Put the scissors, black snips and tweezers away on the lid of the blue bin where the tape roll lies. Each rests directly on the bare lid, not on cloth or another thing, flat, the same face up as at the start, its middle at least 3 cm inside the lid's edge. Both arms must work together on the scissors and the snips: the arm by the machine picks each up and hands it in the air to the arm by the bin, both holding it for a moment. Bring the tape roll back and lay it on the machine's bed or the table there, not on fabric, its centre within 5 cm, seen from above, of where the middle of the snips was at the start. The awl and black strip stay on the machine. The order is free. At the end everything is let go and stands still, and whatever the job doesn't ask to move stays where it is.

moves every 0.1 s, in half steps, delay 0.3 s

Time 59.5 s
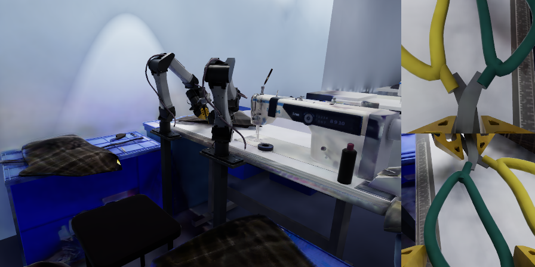C516 R521580585461552576589501545059 L509583609549571449430498429014

R497502497
R510496477496506499500 L488496513499494499490
R523492456491510498500 L475496528500488497490
R538476442484512491500 L465484549500472497490
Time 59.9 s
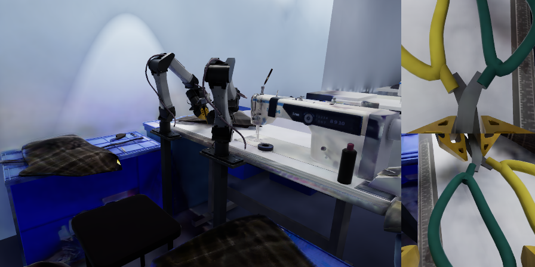C516 R520580585460552576589501546070 L508583609548571450429498429014

R547468443478510486500 L461472562503458497490
R550450467482504478500 L464462575504442498490
R553438488487500472500 L466460587504430501490
R541456499493500475500 L464474604502418507490
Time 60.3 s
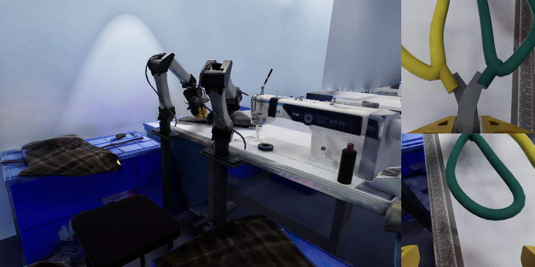C516 R522581573462563568590510542070 L504582615554571455439497421014

R533476505499502480500 L461486617498412511490
R526492504501506487500 L451496628495408512490
R520494502498506493500 L443498628494406510490
R520494502498506496500 L430496628493404507490
